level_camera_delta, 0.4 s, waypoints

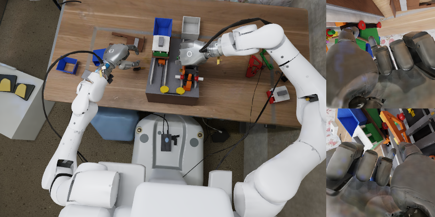R 96 797 368, -1 91 42, 98 8 -15, 10, tips -56 -150 233, -54 -168 233, -29 -143 139, -8 -144 134, 11 -149 126. L -119 859 415, 47 86 21, -13 -17 98, 26, tips -64 149 220, -62 184 221, -33 153 124, -12 156 120, 8 161 112. Camera 1037, 0 98 20, 100 0 0

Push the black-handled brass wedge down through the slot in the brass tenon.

R500500500500500500503t500500500i500500500l500500500 L478565501492494497506t499498500i499502501r500500500
